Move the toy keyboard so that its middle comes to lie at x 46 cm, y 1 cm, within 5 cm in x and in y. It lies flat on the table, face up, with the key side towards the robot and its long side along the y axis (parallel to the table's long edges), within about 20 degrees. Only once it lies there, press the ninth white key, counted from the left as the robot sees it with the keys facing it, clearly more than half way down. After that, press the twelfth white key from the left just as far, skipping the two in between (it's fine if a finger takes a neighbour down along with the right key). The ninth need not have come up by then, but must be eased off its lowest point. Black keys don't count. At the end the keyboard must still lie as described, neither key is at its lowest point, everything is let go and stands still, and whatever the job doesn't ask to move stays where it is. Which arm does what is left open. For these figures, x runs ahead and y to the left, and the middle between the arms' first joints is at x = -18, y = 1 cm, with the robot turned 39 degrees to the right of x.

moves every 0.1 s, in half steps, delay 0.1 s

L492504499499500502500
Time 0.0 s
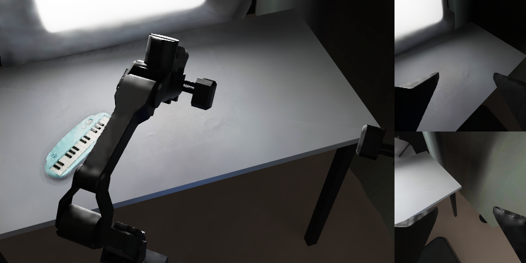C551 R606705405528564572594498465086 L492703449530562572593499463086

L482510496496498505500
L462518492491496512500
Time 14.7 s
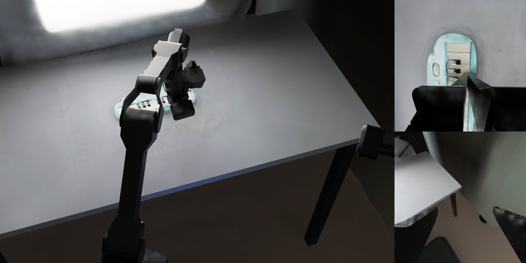C551 R606705405528564572594498465085 L484770493504597523530521407000

L498434495
L494418481502500501540
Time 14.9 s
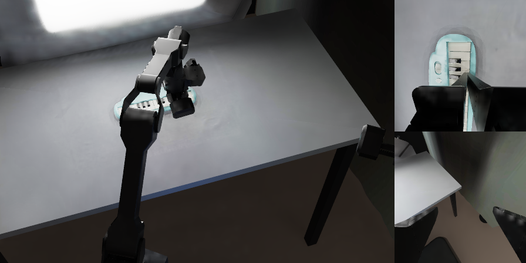C551 R606705405528564572594498465085 L484766493504597522530520407000

L493416467502500501540
L494430466502500501540
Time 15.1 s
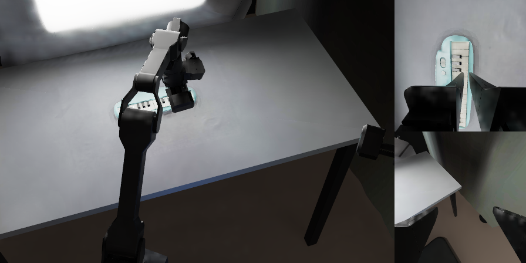C551 R606705405528564572594498465085 L483758491504597523530520407019

L494444470500500500540
L495462479500500500538
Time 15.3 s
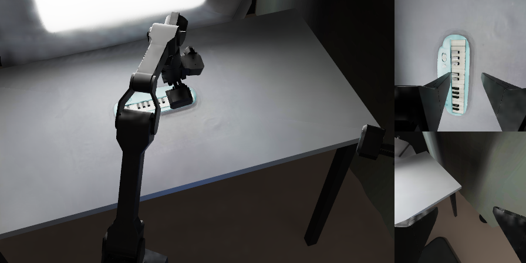C551 R606705405528564572594498465085 L483752488504597523530521407054

L496472488500498500525
L500484496
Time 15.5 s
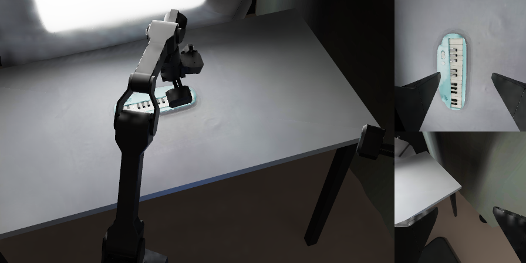C551 R606705405528564572594498465085 L482749486503597522530520407084

L498490499
L502494501
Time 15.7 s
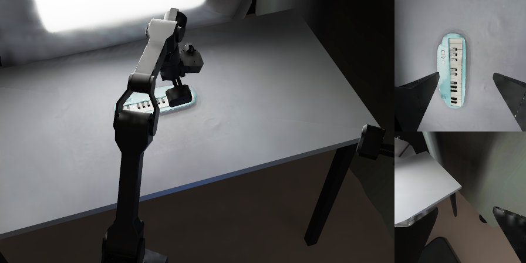C551 R606705405528564572594498465085 L482748485503597522530520407086

L499494502
L500496500
L500496500
hold
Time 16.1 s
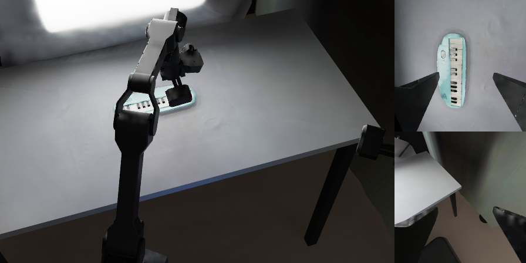C551 R606705405528564572594498465085 L482748485503597522530520407086

hold
hold
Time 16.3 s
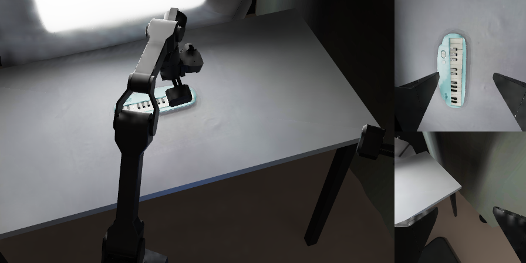C551 R606705405528564572594498465085 L482747485503597523530520407086

hold
hold
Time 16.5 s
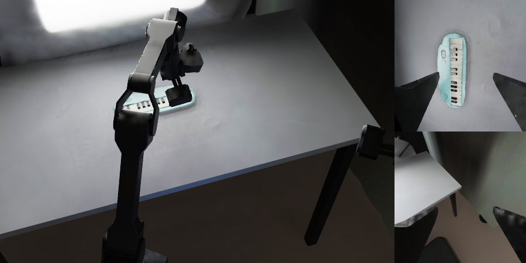C551 R606705405528564572594498465085 L482747485503597523530521407086

hold
hold
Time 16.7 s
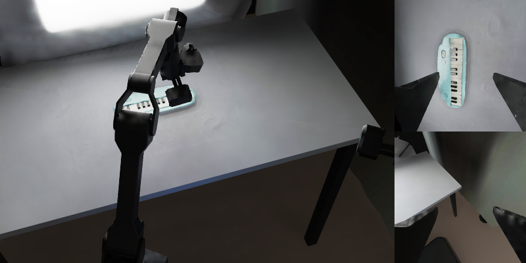C551 R606705405528564572594498465085 L482747485503597523530521407086

hold
hold
